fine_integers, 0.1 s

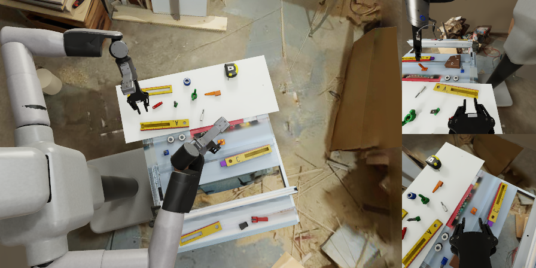R 549 69 115, 45 23 -86, 46 -89 1, 41. L 289 266 105, 4 -71 -70, -100 -6 1, 24. Camera 460 -84 1135, 4 18 -98, 97 -23 0
54905,6877,11454,-28391,-6898,-7781,4062,28944,26580,10471,18115,-17099,7505,2406

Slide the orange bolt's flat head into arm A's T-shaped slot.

57778,6557,8426,-29084,-5065,-7807,4064,28937,26575,10467,18112,-17085,7503,2512
